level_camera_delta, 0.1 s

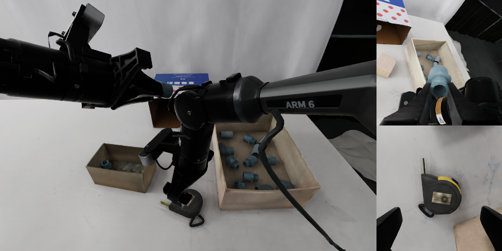R -4 386 258, -9 100 2, 44 3 90, 95. L -65 159 288, 65 49 58, 74 -58 -34, 19. Camera 482, -1 63 77, 100 1 0

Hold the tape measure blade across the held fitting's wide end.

R500515504501496498501 L500500500500500500481
